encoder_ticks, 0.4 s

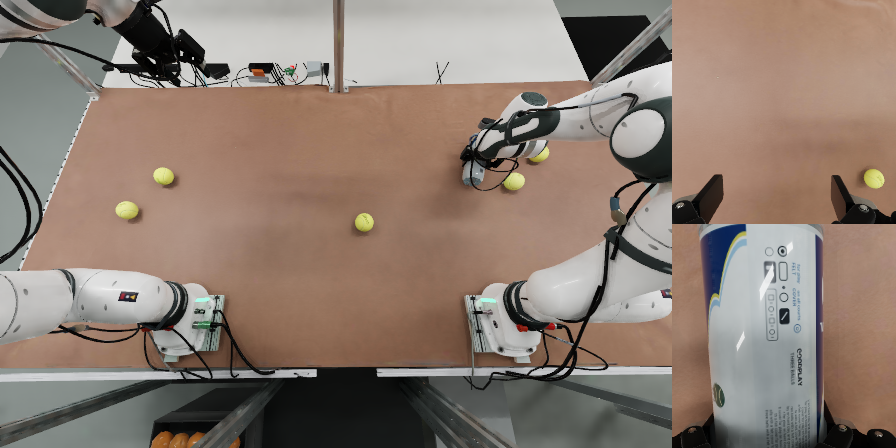R joints -2 24 1 -131 1 155 18, 533 -532 23, 1 0 -100, -32 -95 0, 76. L joints -5 -11 -5 -110 -16 105 -6, 514 375 455, 8 -28 -96, -1 -96 28, 89. Camera -52 15 936, 35 1 -94, 0 -100 -1
2027,2320,2064,562,2055,3813,2250,76,1991,1921,1989,800,1866,3248,1975,89

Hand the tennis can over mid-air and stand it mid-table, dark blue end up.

2041,2178,2080,499,2042,3754,2190,36,1961,1859,1978,685,1760,3324,1975,89
